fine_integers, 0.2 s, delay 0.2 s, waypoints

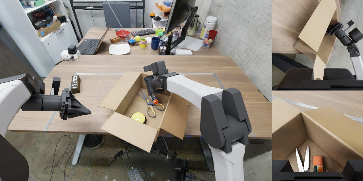R 521 -51 60, 63 22 -74, 33 -94 1, 39. L 286 222 204, 35 -79 -51, 23 -46 86, 0. Camera 17 26 616, 68 2 -73, 2 -100 -1
52150,-5122,6005,-27872,-4808,-10738,3917,28550,22176,20434,20631,4633,2345,0

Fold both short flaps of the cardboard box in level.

52150,-5122,15005,-27067,-3093,-10566,4022,28566,22145,20492,20617,4666,2345,0
